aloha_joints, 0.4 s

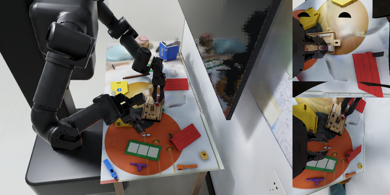R joints 28 -37 29 -125 -54 30 -49, 241 -171 62, 49 2 -87, 2 -100 -1, 36. L joints -31 26 -70 -97 144 -48 69, 355 49 43, -4 -19 -98, 97 -25 1, 18. Camera 194 -895 1032, 7 70 -71, 100 -9 0
[-0.541, 0.451, -1.219, -1.690, 2.510, -0.842, 1.202, 0.16, 0.490, -0.649, 0.509, -2.186, -0.947, 0.522, -0.863, 0.33]

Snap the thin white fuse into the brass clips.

[-0.540, 0.452, -1.222, -1.687, 2.508, -0.844, 1.201, 0.00, 0.497, -0.641, 0.511, -2.168, -0.932, 0.501, -0.858, 0.32]
